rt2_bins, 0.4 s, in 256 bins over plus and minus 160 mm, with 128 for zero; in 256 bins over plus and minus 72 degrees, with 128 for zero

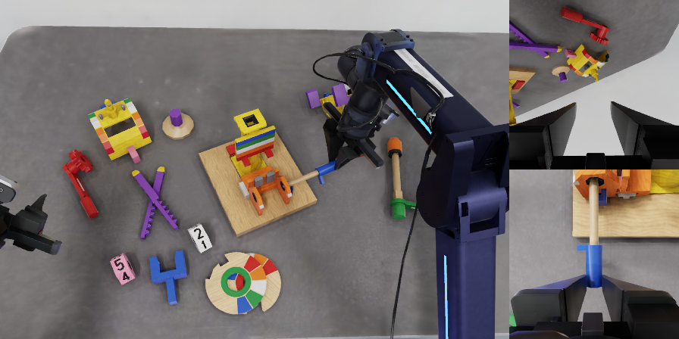R 402 -173 65, -23 17 -96, 89 43 -13, 17. L 245 305 221, 80 -2 -60, 27 90 33, 38. Camera 8 -2 700, 51 -2 -86, 0 -100 2

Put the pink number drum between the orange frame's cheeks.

0 128 128 128 128 128 128 255 127 106 94 130 146 122 72
